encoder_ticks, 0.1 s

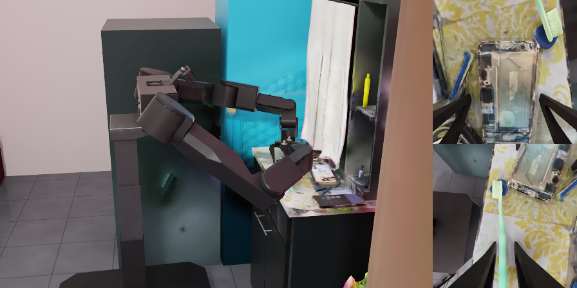R joints -53 14 57 -68 -53 53 64, 575 33 19, -3 53 -84, 100 9 2, 25. L joints 74 -28 -81 52 23 -80 -20, 633 194 15, -7 -25 -97, -95 31 -1, 99. Torso joints 140. Base. Camera 0 -1605 787, 18 92 -34, 98 -19 0
1447,2207,2692,1272,1450,2654,2771,25,2887,1726,1130,2645,2314,1139,1816,99,140,0,0,2048

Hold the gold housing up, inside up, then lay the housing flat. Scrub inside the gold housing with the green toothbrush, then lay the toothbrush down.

1449,2206,2692,1274,1454,2655,2768,25,2911,1724,1069,2649,2319,1168,1857,99,140,0,0,2048
